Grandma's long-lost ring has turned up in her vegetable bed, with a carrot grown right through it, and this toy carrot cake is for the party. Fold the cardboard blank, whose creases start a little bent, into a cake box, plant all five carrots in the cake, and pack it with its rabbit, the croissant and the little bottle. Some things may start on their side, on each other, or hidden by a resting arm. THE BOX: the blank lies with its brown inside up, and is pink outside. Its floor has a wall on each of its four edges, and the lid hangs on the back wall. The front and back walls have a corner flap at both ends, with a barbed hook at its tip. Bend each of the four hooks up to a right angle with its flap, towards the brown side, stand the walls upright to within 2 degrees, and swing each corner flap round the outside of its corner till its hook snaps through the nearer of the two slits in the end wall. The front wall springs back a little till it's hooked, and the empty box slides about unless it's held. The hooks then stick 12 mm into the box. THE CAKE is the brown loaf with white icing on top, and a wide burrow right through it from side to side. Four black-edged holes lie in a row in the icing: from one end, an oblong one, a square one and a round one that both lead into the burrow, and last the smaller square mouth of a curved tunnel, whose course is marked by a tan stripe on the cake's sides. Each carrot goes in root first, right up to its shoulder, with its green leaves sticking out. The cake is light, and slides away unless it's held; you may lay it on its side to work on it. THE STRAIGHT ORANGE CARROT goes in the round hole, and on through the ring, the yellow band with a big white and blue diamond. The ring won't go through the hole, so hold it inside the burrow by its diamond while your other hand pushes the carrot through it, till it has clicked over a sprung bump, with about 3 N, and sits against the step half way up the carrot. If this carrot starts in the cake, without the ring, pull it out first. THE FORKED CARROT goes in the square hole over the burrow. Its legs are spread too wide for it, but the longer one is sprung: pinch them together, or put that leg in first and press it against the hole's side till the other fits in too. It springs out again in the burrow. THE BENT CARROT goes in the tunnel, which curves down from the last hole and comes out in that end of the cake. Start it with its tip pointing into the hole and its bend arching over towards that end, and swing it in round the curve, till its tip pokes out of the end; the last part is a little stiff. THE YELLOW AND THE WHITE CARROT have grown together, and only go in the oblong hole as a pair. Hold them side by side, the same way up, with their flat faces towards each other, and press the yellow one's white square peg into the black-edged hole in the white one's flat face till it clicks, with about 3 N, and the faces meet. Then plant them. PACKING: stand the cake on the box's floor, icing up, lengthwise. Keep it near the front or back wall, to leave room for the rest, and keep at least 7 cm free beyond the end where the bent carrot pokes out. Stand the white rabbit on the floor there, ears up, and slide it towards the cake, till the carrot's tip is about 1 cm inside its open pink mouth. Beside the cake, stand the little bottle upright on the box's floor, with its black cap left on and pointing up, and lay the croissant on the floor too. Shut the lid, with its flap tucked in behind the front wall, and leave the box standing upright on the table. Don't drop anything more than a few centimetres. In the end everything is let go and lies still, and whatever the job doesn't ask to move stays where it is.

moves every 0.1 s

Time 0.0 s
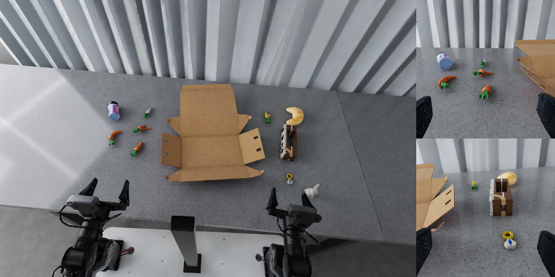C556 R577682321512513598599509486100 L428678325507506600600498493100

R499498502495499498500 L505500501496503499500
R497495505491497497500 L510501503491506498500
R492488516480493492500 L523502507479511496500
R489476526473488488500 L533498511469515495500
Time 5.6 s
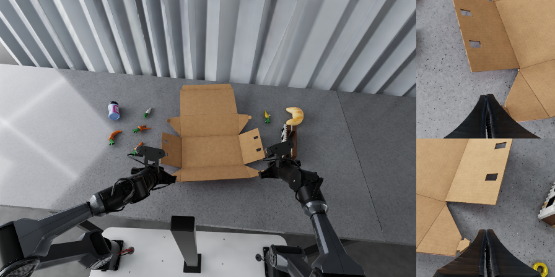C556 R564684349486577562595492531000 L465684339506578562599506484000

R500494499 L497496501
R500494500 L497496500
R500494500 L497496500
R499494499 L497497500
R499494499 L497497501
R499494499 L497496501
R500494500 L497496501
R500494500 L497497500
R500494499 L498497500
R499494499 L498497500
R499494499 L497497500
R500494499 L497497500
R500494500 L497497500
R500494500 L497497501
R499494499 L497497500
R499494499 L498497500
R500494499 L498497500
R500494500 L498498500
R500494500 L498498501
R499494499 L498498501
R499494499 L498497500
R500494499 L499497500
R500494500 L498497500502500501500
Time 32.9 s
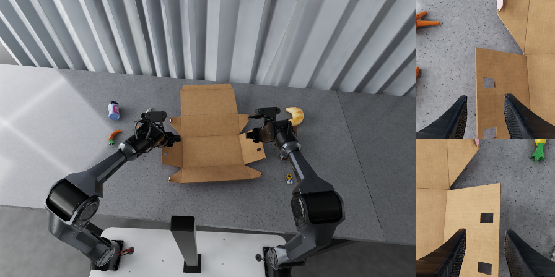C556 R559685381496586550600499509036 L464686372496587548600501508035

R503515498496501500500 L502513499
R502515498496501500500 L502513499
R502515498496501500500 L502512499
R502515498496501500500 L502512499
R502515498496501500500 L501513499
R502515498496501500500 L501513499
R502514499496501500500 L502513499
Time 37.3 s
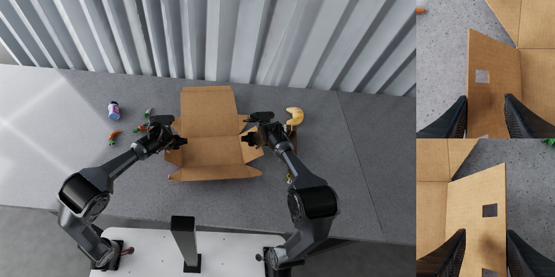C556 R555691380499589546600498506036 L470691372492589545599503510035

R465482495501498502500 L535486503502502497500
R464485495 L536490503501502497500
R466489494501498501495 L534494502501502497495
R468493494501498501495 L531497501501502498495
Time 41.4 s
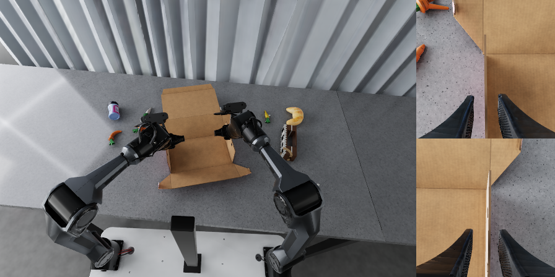C556 R529680380492588546598500518024 L467681365491588546598499521023

R500492497 L497497498
R500492498 L497497499
R500492498 L497497499
R500492498 L497497499
R500493498 L497497499
R500493498 L497497499
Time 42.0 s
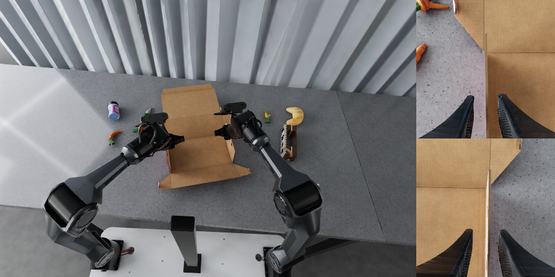C556 R529680380492588546598500518024 L467681365490588546598500521023

R500493498 L498497500
R500492498 L499497500
R500493498 L499498501
R500494498
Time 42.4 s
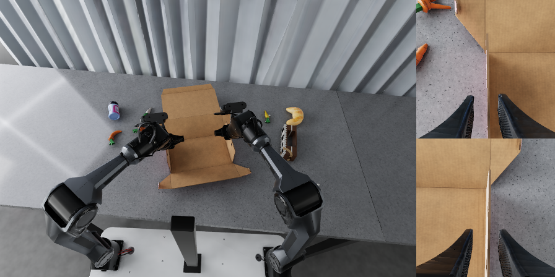C556 R529680380492588546598499518024 L467680365490588546598500521023

R500494499
R500495499
R500495499
R500494499
R500494499
R500495499
R499495499
R499495499
R500495499
R500495499
R500495499
R500495499
R500495499 L500488500502502498500
R500495499 L500477500505503496500
R500495499 L502464503506508494500
R500497499 L504456507507512493500
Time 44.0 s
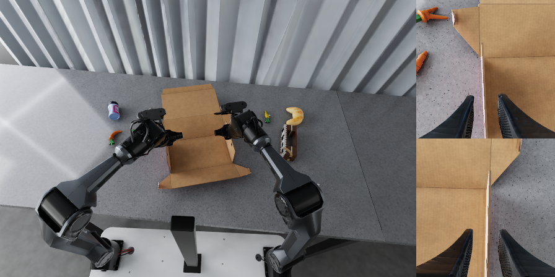C556 R529679379492588547598499519024 L467672365497587550599495516023

R500494499 L509472519499521494500
R500491500 L514490529492528496500
R491479499500499501500 L516503541492535494500
R481469499 L518509547495538491500
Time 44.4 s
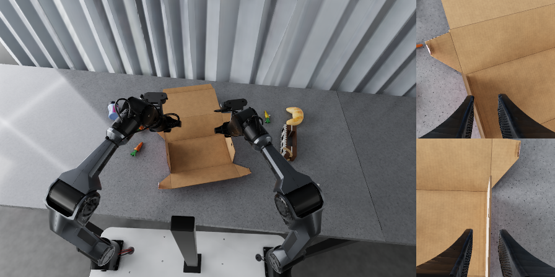C556 R528673380491588547598500519024 L469667375516589542598489486023

R460483497499499502500 L513506554503538487500
R444505496497499503500 L510499558510537484500
R458517497496500502500 L509495540509525487500
R480515500 L510492519506513490500
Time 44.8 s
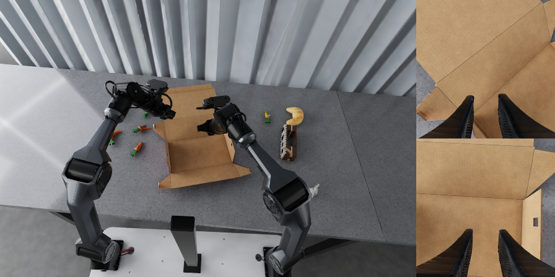C556 R512672378486588546597504523024 L469671392538586535586481453023

R498507502 L512490503503504492500
R503502503 L513487499502502493500
R503502503 L512487499502501493500
R503502503 L512487499502500493500
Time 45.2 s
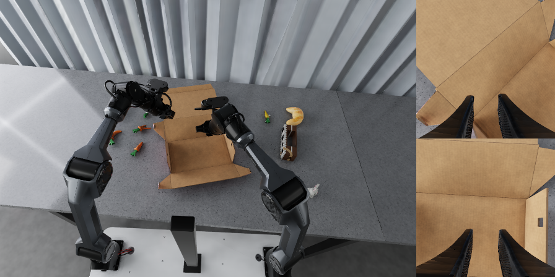C556 R511673378486588545597504523024 L469672392539585535585481451023

R503502503 L512488499502500493500
R503502503 L512488499502500493500
R503502502 L512488499502500493500
R502501502 L512488499502500493500
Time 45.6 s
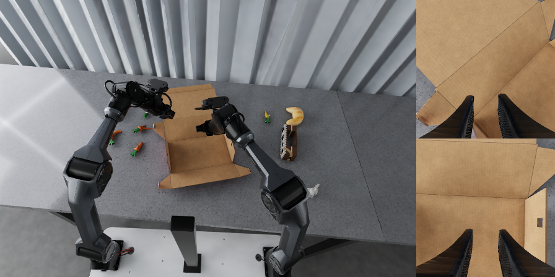C556 R512673379487588545598504522024 L469671392539585534585481451023

L512488499502500493500
L510489500502500494500
L507491500502500496500
L504494499
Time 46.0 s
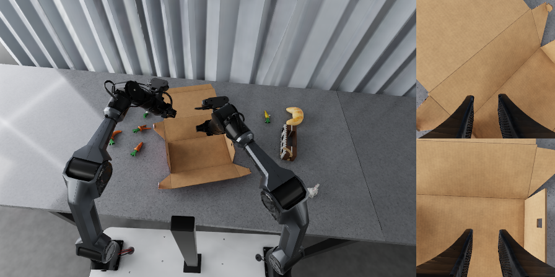C556 R512673379487588545598504521024 L471670392543583535584478451023

L503495499
L503496499
L503497499
L503497500
L502497500
L502496500
L503496500
L502496500
L502496500
L502496500
L502496500
R488512498500499500495 L496495520509508494500
R476525496500499501495 L490494540517515489500
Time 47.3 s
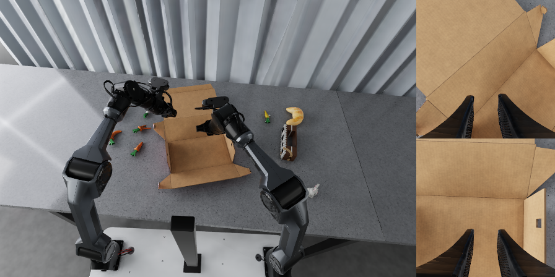C556 R511674379487588545598503520021 L472669394548580536580477445023

R474540496498499499492 L479495555524519488500
R476550495495499497492 L471497560527517488500
R486550496493500496493 L466497555528516489500
R493547497493501495495 L464493550528515490500
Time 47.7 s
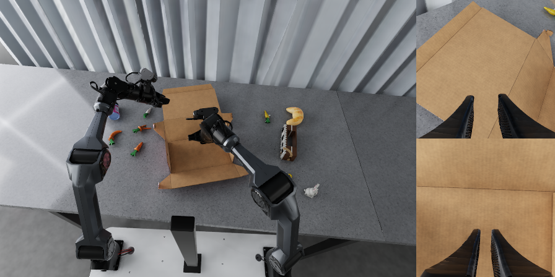C556 R505690378491591540598501520009 L462671415565562545565486426023

R497530498496500496495 L466491539526511491495
R497514497498500498495 L470490528523508492495
R497503497 L481505516517506494492
R497500497 L491518509512506494492
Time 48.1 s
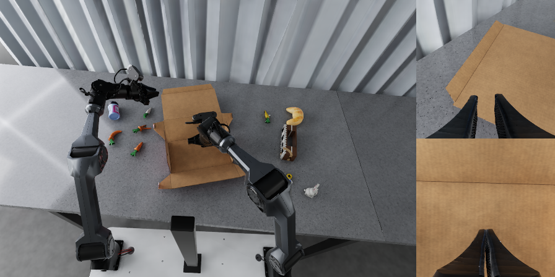C556 R505695378493593537598500519000 L451675426571547552559500419015

R498499497 L499526504507505495493
R497499497 L502529501503504495495
R497499497 L503515498501503495495
R497499497 L504500497501502495495
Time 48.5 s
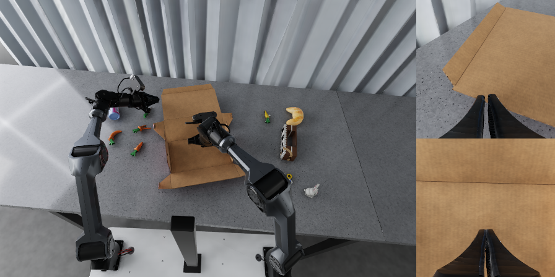C556 R505696378493593537598500519000 L450687427573545552557502418002

R498499497 L504489496501502495500
R498499497 L504486495501502495500
R498499497 L504485494500502494500
R498499497 L504486494500502494500
R498499497 L504486495500502494500
R498499497 L504485495500503495500
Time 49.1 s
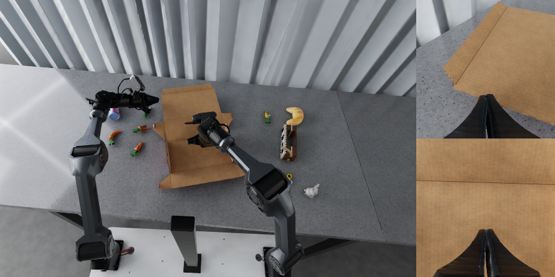C556 R505696378493593537598500519000 L450688428573545552557502418000

R499499498 L504485494501503495500
R499499498 L504485494500502495500
R499499498 L504486495500502495500
R499499498 L504486494500502495500
R499499498 L505486494500503495500
R499499498 L505486494500503495500
R499499498 L505486494500503495500
L504486494500502495500
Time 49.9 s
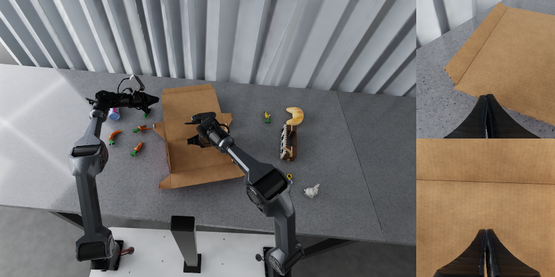C556 R504696378493593537598500519000 L450688428573545552557503418000

L504486495500502495500
L504486495500502495500
L504486494500503495500
L504486494500503495500
L504486494500502495500
L504485495501502495500
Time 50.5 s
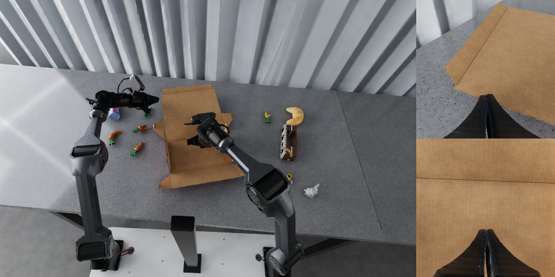C556 R504696377493593537598500520000 L450688428573545552557503418000

L504486495500502495500
L505486493500503495500
L505486493500503495500
L505486494500503495500
L504486494500502495500
L504485494500502495500
L504486494500502495500
L505486494500503495500
L505486494500503495500
L505486494500503495500
L504486494500502495500
L504486494500502495500
L504486494501502495500
L505486494500503495500
L505485494500503495500
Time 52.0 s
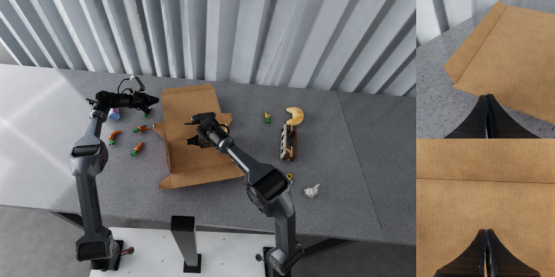C556 R504695377493593537598500520000 L450688428573545552557502418000

L505483494501502495500
L504484495501502495500
L504485494501502495500
L506480492501503494500
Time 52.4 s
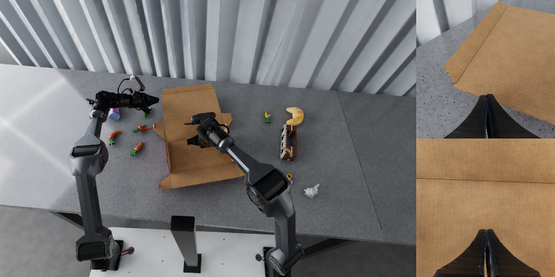C556 R504695377493593537598500520000 L450688428573545552557502418000

L507477491501504492500
L508472490501505491500
L508470489501505491500
L508472489501505492500
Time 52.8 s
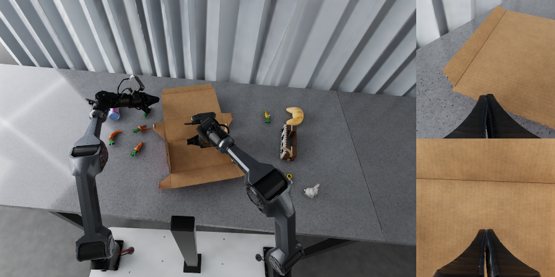C556 R504695377493593537598500520000 L450687428574543551557500418000

L507474490501504493500
L506476491502504494500
L506477492502504494500
L504483494502503496500
L502489496501501499500
L502489497
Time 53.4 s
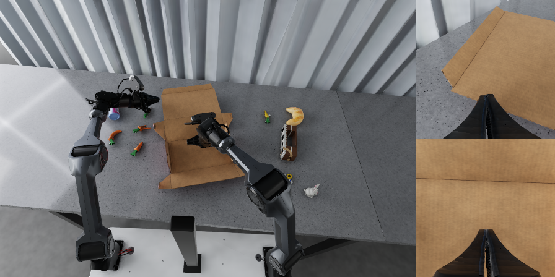C556 R504695377493593537598500520000 L450687427574543551557500418000

L502489496
L504487495501502497500
L505486494501503496500
L505486494501503496500
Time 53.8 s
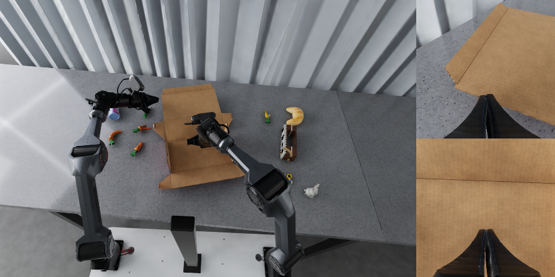C556 R504695377493593537598500520000 L450688428573544552558502418000

L506486494501503496500
L505486494501503496500
L505486494501503496500
L506486494501503496500
L506485494501503496500
L506486494501503496500
L506486494501503496500
L506486494501503496500
L506486494500503496500
L506486494500503496500
L505486495501502496500
L504486495501502496500
L504487495501502496500
L504487495501502496500
L504487495501502496500
L504487495501502497500
L504487495501502497500
L504487495501502497500
L504487495501502497500
L504487495501502497500
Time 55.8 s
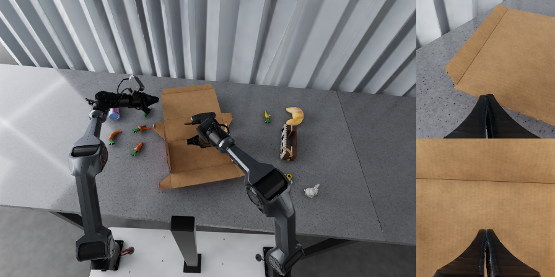C556 R504695377493593537598500520000 L450687428573544552557502418000

L504487495500502497500
L504488496500502497500
L503491496500502497500
L502492497
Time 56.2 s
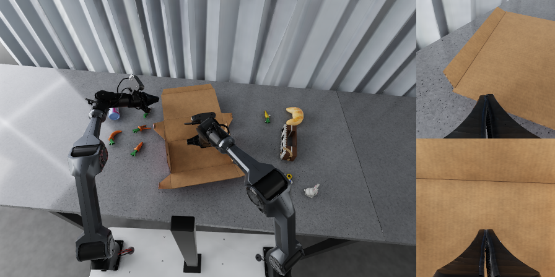C556 R504695377493593537598500520000 L450686427574543552557501418000

L502492497
L502493498
L502493498
L502493498
L501493498
L502493498
L502493498
L501493498
R501503500 L501493498
R501506500 L502493498
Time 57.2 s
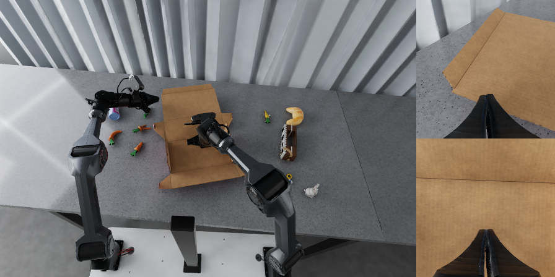C556 R504696377493593537598500520000 L450686427574543552557501418000

R501513501 L502493498
R500519501 L501493498
R500520502 L501493498
R500519502 L502493498
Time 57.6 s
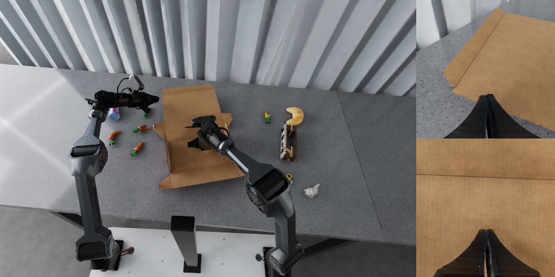C556 R504700377492592538598500520000 L450686427574543552557501418000

R500515501 L501493498
R500512501 L501493498
R500509501 L502493498
R500507501 L501493498
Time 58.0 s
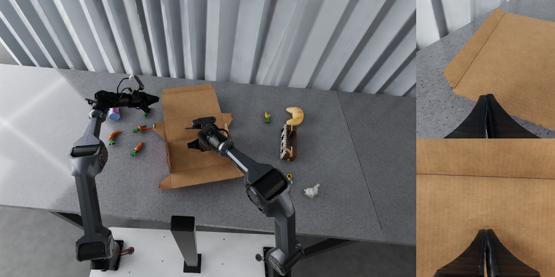C556 R504702377492592538598500520000 L450686427574543552557501418000

R501507500 L501493498
R501507500 L502493498
R500507501 L502493498
R500507501 L501493498
R500506501 L502493498
R500506501 L502493498
R500506501 L502493498
R500506501 L501493498
R500506501 L501493498
R500505501 L501494498
R500502501 L501495499
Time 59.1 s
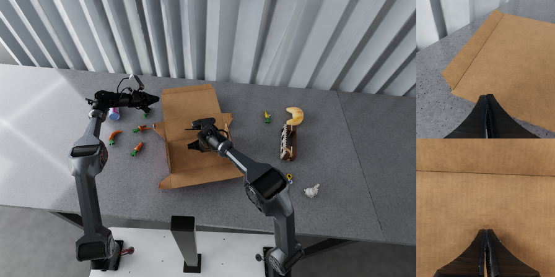C556 R504703377493593537598499520000 L451686427575542551556501417000

L500495499
L500495499
L500495499
L500495499
L501495499
L500495499
L500496499
L500496498
L500496498
L500496499
L500496499
L500496498
L500496498
R500502500 L500496498
R500502500 L500496498
L500496499
L501497499
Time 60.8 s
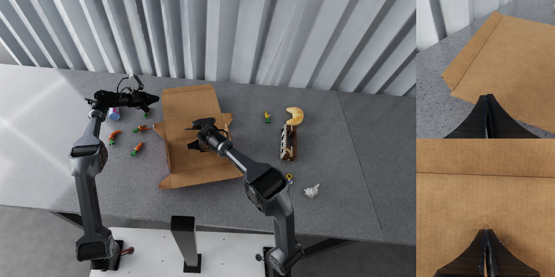C556 R504703378493592537598500520000 L451685427575542551556500417000

R501508499 L501497499
R501510499 L500497500
R501510499 L500498500
R501509498 L500498500
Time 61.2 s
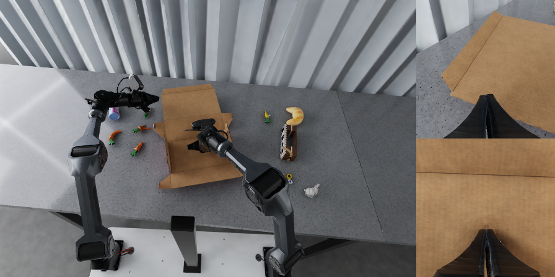C556 R504705378492592538598500520000 L451685427575542551556500417000

R501508498 L500498500
R502509498 L500498500
R502511497 L500498500
R502512496
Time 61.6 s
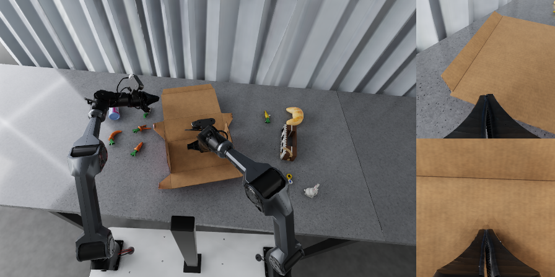C556 R504705379492592539598501520000 L451685427575542551556500417000

R503512496
R503514495497499498500
R503516495497499498500
R504518494497499498500
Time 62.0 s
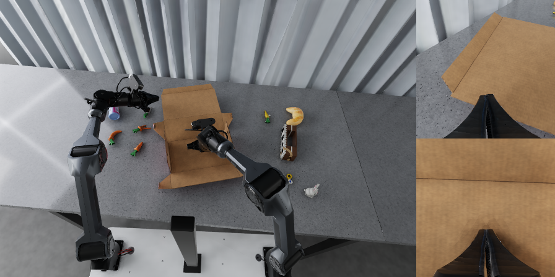C556 R503705379491591540598501520000 L451684427575541551556500417000

R504518494497500498500
R504518493496500498500
R505519493496500497500
R505520492496500497500
